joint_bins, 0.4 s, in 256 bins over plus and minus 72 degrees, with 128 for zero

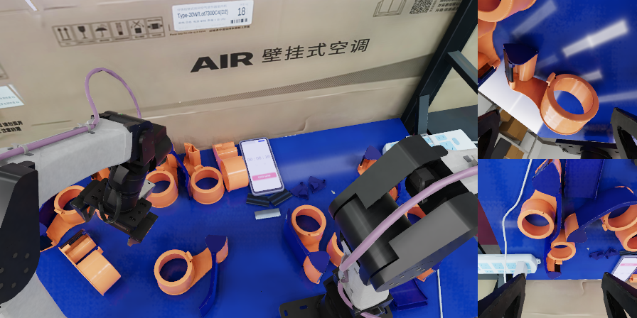R joints -82 77 70 -83 -18 96, 80 -433 207, 30 3 -95, -3 100 2, 62. L joints -31 99 66 -75 -19 -2, 224 158 107, -8 43 -90, -55 -77 -32, 89. Camera -123 -21 733, 59 -13 -80, -21 -98 0

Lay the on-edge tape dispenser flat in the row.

128 128 128 128 128 128 177 125 119 110 137 129 138 255
